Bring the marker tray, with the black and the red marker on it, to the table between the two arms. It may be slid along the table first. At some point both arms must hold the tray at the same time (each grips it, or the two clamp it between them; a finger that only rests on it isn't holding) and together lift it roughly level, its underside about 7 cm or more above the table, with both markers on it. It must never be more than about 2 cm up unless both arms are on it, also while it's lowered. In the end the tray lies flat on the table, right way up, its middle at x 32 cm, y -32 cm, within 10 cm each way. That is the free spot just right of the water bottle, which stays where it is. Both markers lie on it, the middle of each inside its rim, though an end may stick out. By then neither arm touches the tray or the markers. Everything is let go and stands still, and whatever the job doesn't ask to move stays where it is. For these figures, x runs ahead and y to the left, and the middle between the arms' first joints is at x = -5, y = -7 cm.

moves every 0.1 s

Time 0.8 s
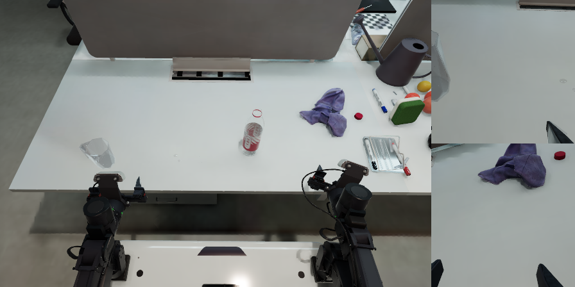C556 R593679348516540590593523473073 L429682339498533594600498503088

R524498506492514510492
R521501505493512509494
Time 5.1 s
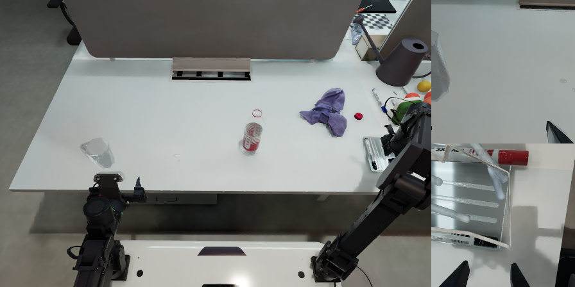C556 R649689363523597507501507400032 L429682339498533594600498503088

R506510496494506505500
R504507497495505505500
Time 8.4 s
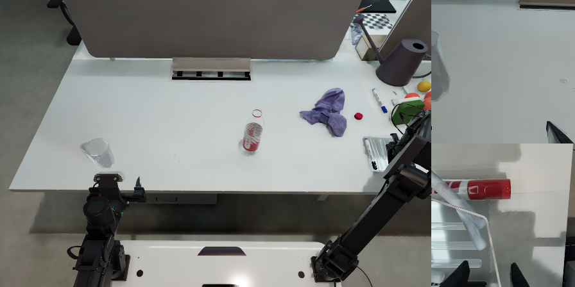C556 R657701361516599496490497400032 L429682339498533594600498503088

R508515500
R506514501
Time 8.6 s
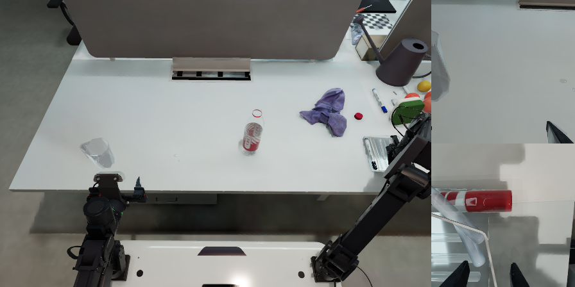C556 R658703361516599496491498400032 L429682339498533594600498503088

R504514500
R502510499
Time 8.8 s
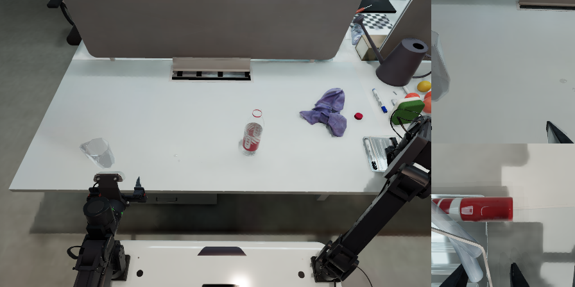C556 R659706361516599496491497400032 L429682339498533594600498503088

R502507500
R502507501
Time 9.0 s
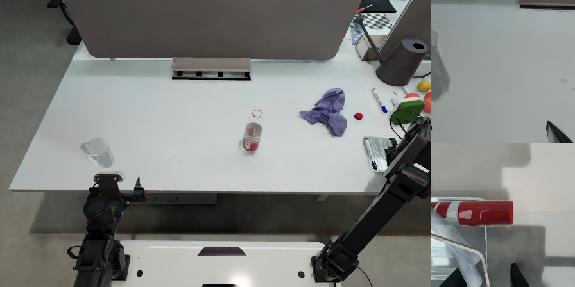C556 R659707361517599496491498400032 L429682339498533594600498503088

R501509500
R501509500
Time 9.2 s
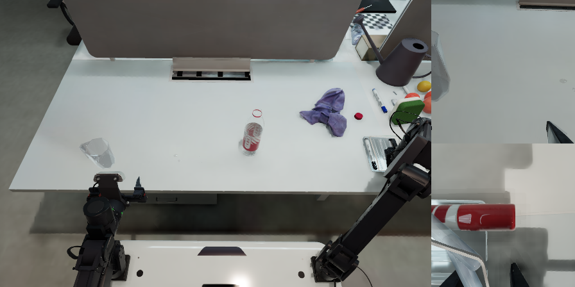C556 R660708361517599496491498400032 L429682339498533594600498503088

R501507500501499501485
R500506500501499501485
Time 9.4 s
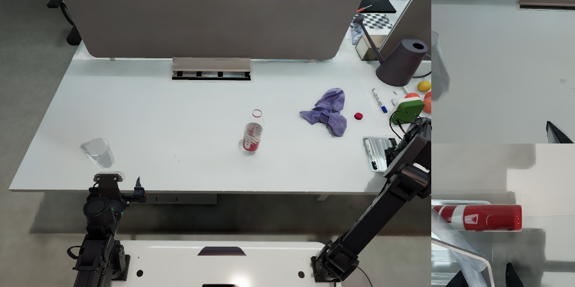C556 R660708362517599499492500400022 L429682339498533594600498503088

R500505497499499501483
R500505493497500501490
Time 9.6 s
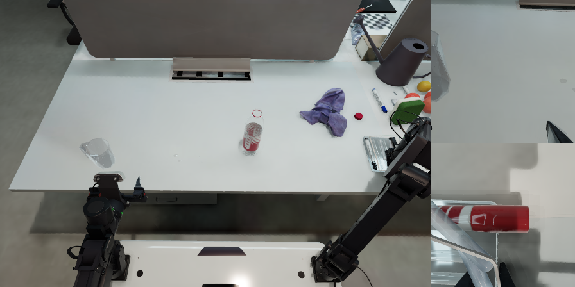C556 R660708362517599499492501400012 L429682339498533594600498503088

R499504493497500501486
R499503495498500501491
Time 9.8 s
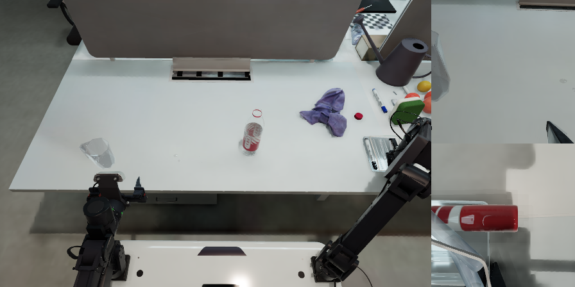C556 R660708361517599498492499400003 L429682339498533594600498503088

R499503498
R499503498
R499503498
R499503498
R499503498
R499503498
R499503498
R499503498
R499502498
R499502498
R499503498
R499503498
R499502498
R494498496500497501498 L507499501499501500500
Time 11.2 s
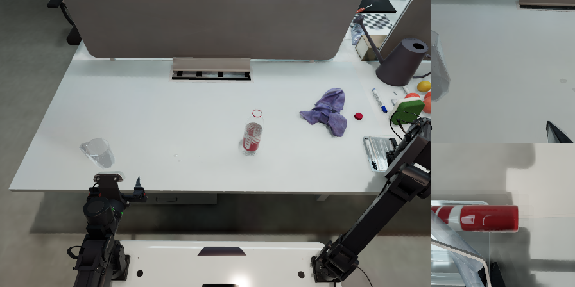C556 R660708361517599498493499400003 L430682339498533594600498502088

R490495494499495501498 L513497502
R482494492499491501498 L523491505498501500493
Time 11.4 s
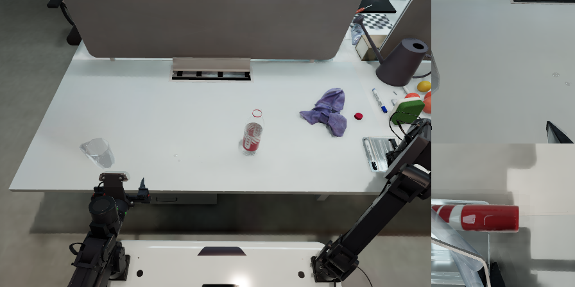C556 R659707360517599499495499400002 L434683340501537593600499500087

R476494490499488501498 L529486507498501500493
R481495493499490501499 L520486506
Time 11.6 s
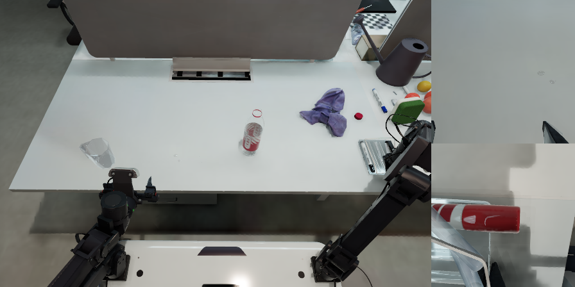C556 R655706358517599499501499400002 L440681341503539592600500497082

R482497496500489501499 L520487506500499499493
R480499494500488501499 L528488507497501500493
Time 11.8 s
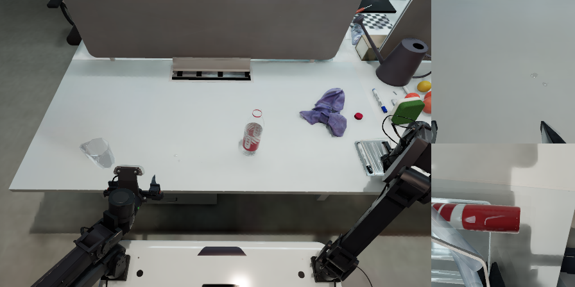C556 R653706357517599500507499400002 L444680342503541591600501496077

R480499494500489501499 L529487507498501500500
R480498495500489501499 L529487507498500499494
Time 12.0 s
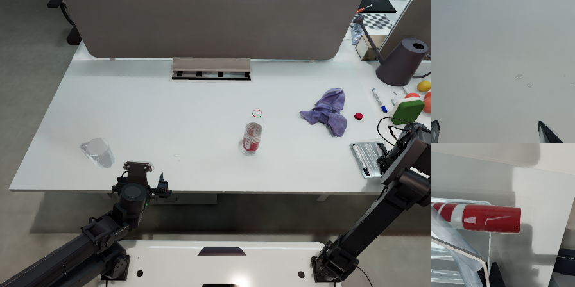C556 R649706355516599501513499401002 L450678343505544590600502494074

R479499494499488501499 L531488507497501499494
R480499495499488501499 L529489507498501499500
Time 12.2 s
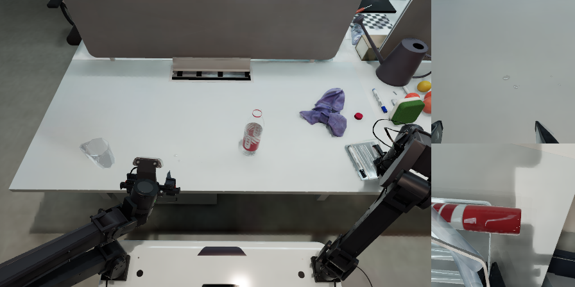C556 R646706354516599502519499402002 L457677344507546588600502492070

R480499495500488500499 L530490507498501499494
R479499494500488500499 L533491507497501500494
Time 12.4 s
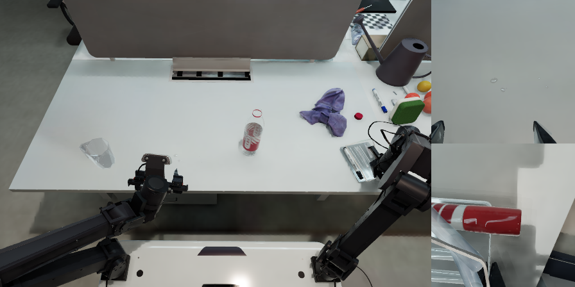C556 R643706353516599503525499403002 L463676346508548587599502490066

R481499495499489500499 L530492506497501499500
R481499496499489500499 L529494505497501500494
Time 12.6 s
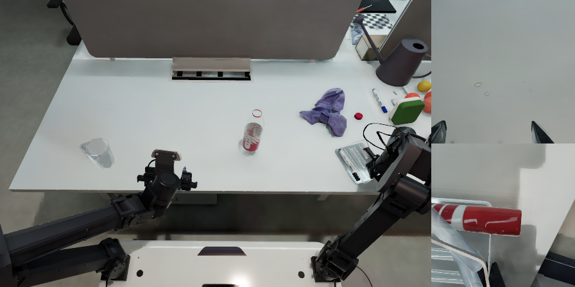C556 R639706352515599504531499405002 L470674347510550586599501488064

R480499496500488500499 L532496505496502501494
R481499497500489500499 L530496504496502501500
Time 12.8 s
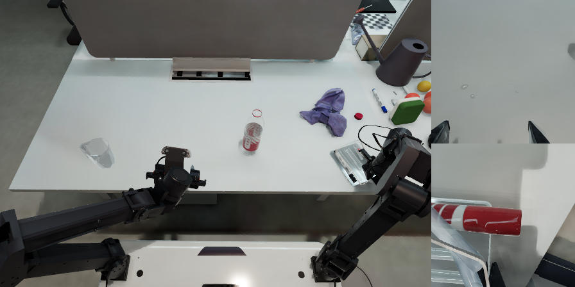C556 R636706351515599505537499407002 L476674348511553584599501486060

R481499498499489500499 L530497504496502501495
R480499499499488500499 L532498504496502502495
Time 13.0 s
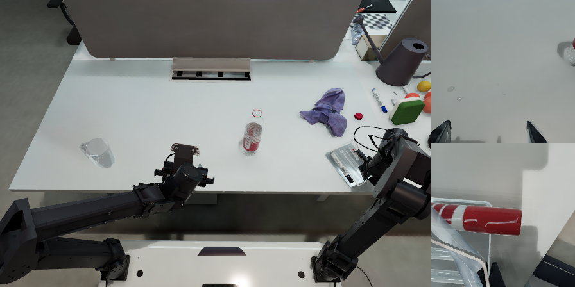C556 R634706351515599506541499409002 L481673349512555583599501485057

R481499498499488500499 L530499504496502501500
R481499499500489500499 L530499503496502501495
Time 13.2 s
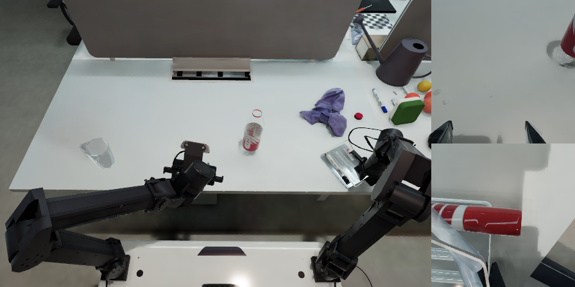C556 R630706351514599507548499413002 L489673351513557581598502483054

R480499500500488500499 L534500503496503501495
R481499501500489500499 L532501502496504501500
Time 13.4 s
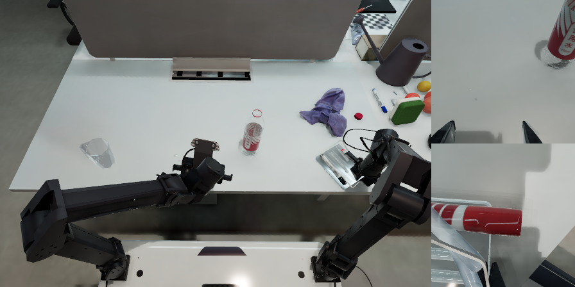C556 R626706351514599508554499416002 L496673352515559579598502480051

R481499502500489500499 L531501503496503501495
R480499503500489500499 L534501503495503502495
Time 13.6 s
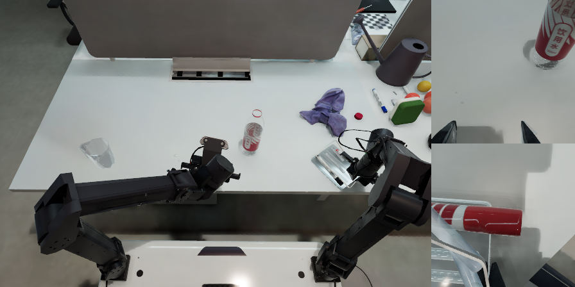C556 R623706351513599509559499419002 L502673353516561577598502479047

R482499503500489500499 L532501502495503501500
R482499504500489500499 L531502502495504501495
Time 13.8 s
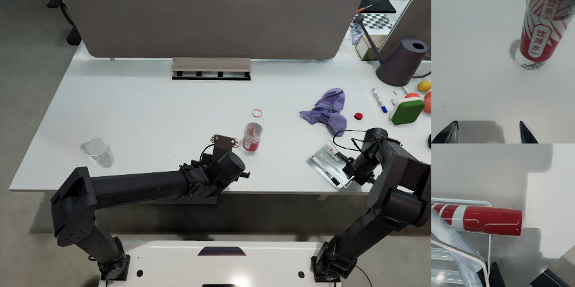C556 R620706352512599509563500422002 L507674354517563576597502477046

R480499504500488500499 L533502502495504502500
R481499504500489500499 L531502501496503502500
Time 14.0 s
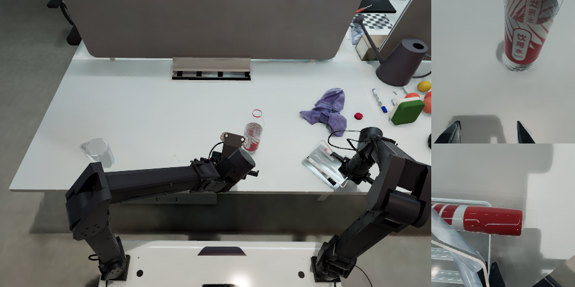C556 R616706353511599510569500428002 L515674355518566573597502474042

R481499505500489500499 L531503501496503502500
R480499506500489500499 L533503503496503502500
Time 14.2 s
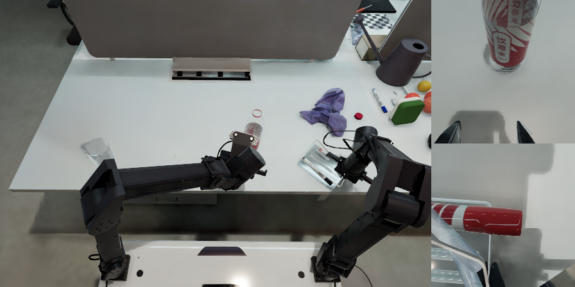C556 R613706354510599511574500432002 L522675356519568571596502472042

R481499505500490499499 L531503503496503501500
R481499505500490499499 L530507503496503501492
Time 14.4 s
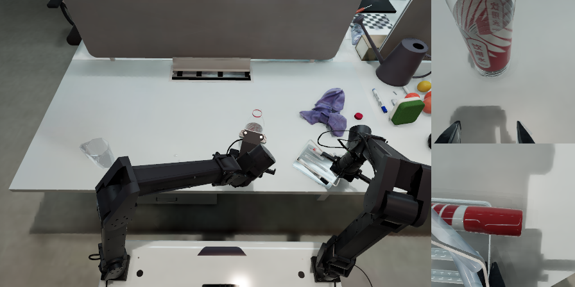C556 R609706355510599512578500437002 L528676357520569569595502470040

R480499505500489499499 L531510504496503501492
R482499505500489499499 L528510504497502502500
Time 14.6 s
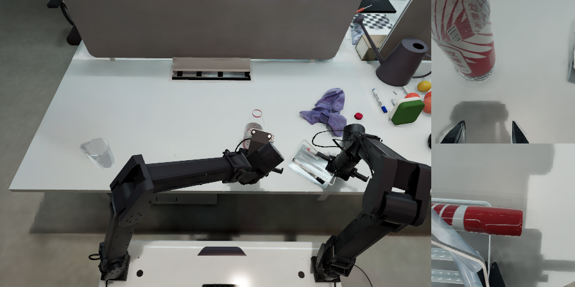C556 R605706356509599512581500442002 L534678359521571567595502469035

R482499505500489499499 L526513505498502501500
R481500505500489499499 L526516507
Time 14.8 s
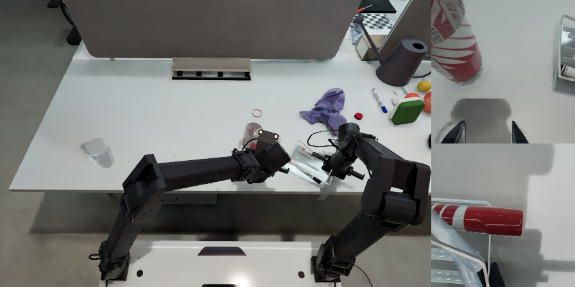C556 R602706357508599513585500447002 L539681360521572566595502468035

R482500505500490500499 L525517507499501501500
R484500505500491500499 L521514506
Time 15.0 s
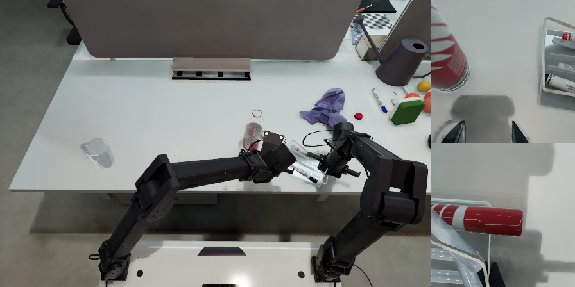C556 R599706358507599513588500452002 L544685362521572566595502468035

R485501504500492499499 L516511505
R487501504500492499499 L513509504
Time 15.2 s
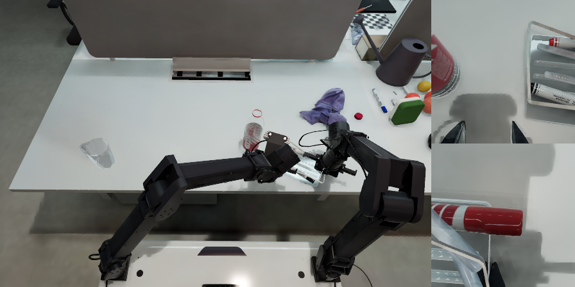C556 R596706359507599514590500456002 L547688363521572566595502468035

R490501503500494499499 L510507503
R493501502500495499499 L508505502
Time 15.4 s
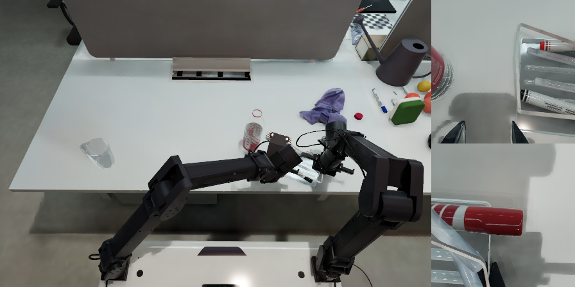C556 R594707360506599514591500459002 L549690364521573566595502468035

R494500501500496499499 L505503501
R495500501500496499499 L504502501
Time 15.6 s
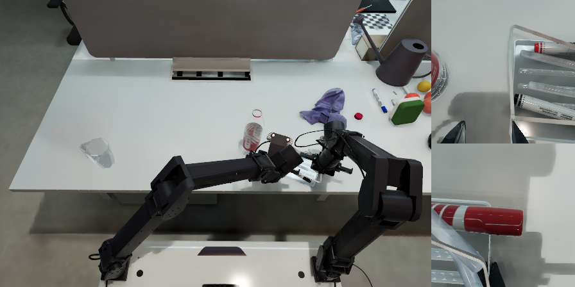C556 R593707360506599514592500461002 L550691365521573566595502468035

R495501501499496499499 L505502501
R494501502499496499499 L505503501
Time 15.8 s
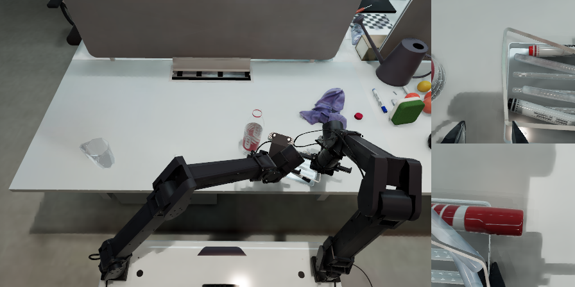C556 R592707360506599514593500462002 L551691365521572566595502468035

R493501501500495499499 L505504501
R494501500500496499499 L504502501
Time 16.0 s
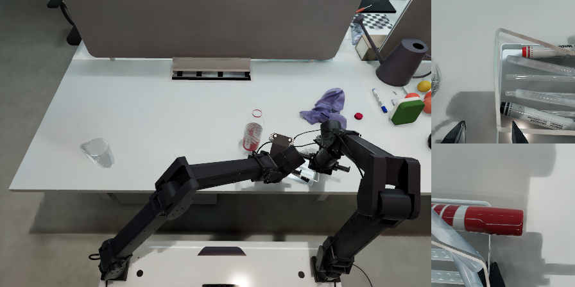C556 R591707361505599515593500464002 L552693365521573566595502468035

R497500500 L502500500
L501498499
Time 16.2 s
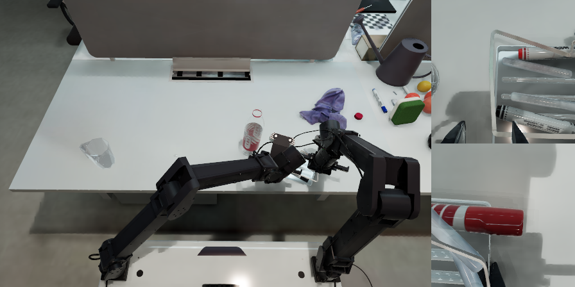C556 R591707361505599515594500465002 L552693366521572566595502467035

L500498499
L500498499
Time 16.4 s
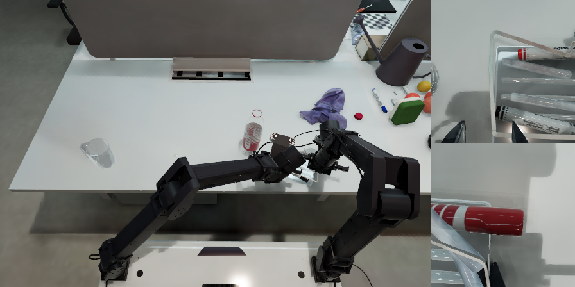C556 R591707361505599515594500465002 L552693366521572566595502467035

L500498499
hold
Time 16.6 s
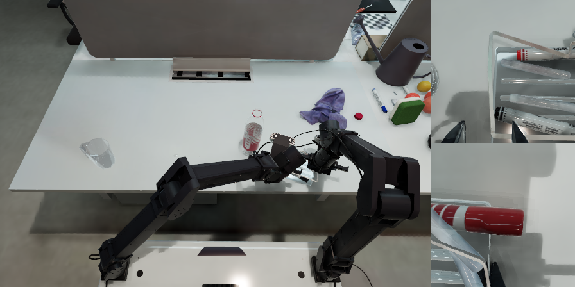C556 R590707361505599515594500465002 L552693366521572566595502467035

L500498499
L499499499
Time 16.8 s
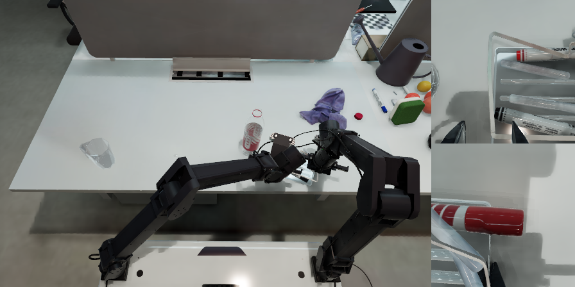C556 R590707361505599515594500466002 L552693366521573566595502467035

hold
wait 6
L502501505
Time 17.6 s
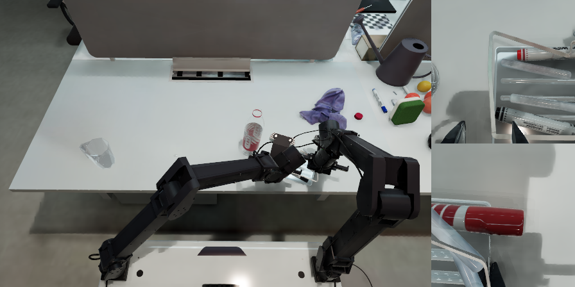C556 R590707361505599515594500466002 L552693366521573565595502467035

L504503510
L508509520500501500495
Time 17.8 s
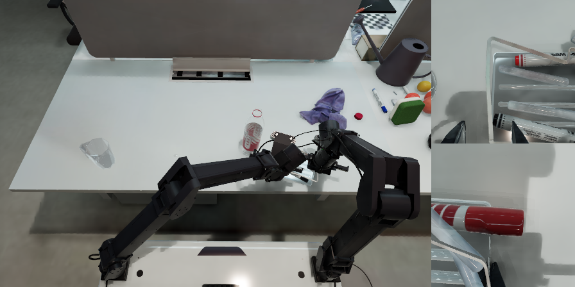C556 R591707361506599515594500466002 L554693368522572566595501467034

L509515526499502501495
L505512518
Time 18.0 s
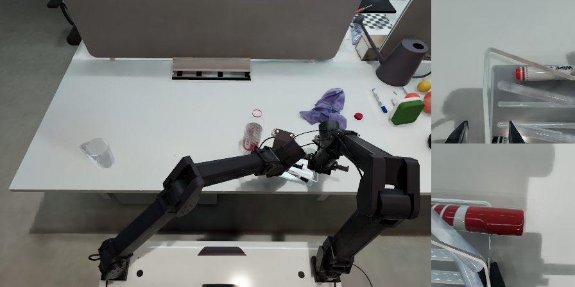C556 R591707361506599514594500466002 L555696373522573565594501467030

L504512514
L507512513
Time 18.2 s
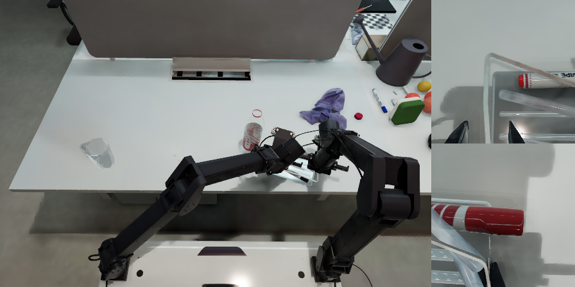C556 R591707361506599514594500466002 L556698375522573565594501466030

L505512511
L501514508
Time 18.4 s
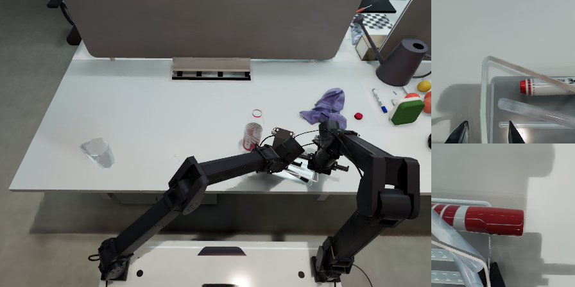C556 R591707361506599514594499466002 L556701377522574564594502466030

L501512504
L502511503
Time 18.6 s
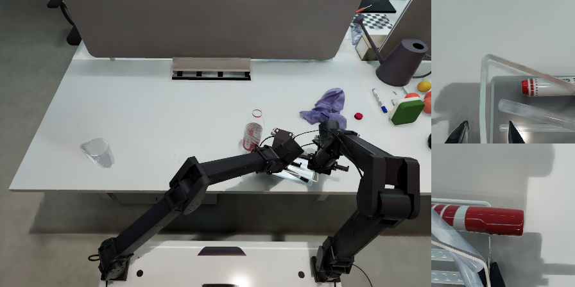C556 R591707361506599514594499466002 L556702377522574564594502466030

L502507503
L501507503
